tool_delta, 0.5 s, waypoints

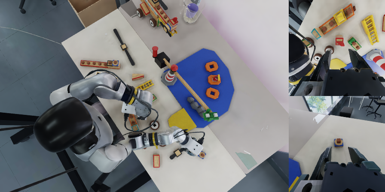R 258 859 -114, 69 51 -52, -61 1 -80, 42. L -11 781 72, -1 100 0, 17 0 99, 44. Camera 900, 0 98 19, 100 0 0

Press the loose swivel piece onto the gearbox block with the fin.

R500500500500500500501 L498504513499500497501
